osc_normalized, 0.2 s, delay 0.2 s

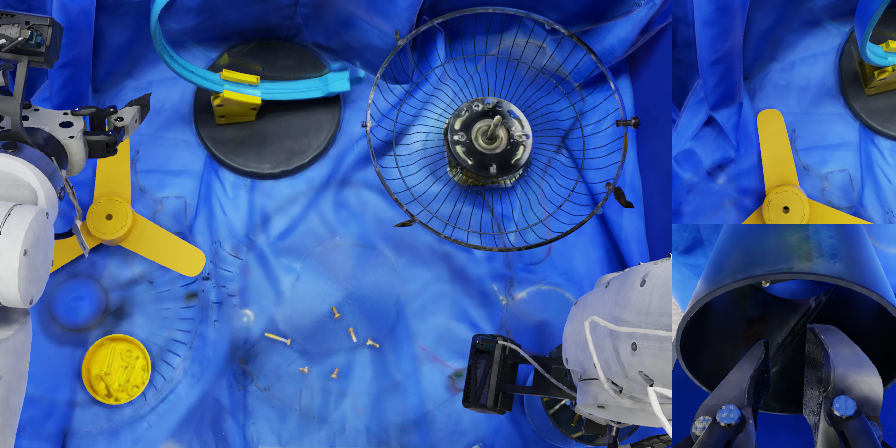R 265 -248 110, -3 -11 -99, 98 -22 -1, 16. L 553 237 207, 79 -12 -61, -16 -99 -1, 120. Camera 186 4 1022, 27 -1 -96, -3 -100 0

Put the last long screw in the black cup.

[0.019, 0.063, 0.127, -0.001, -0.021, -0.082, 0.72, 0.000, 0.000, 0.000, 0.000, 0.000, 0.000, -1.00]
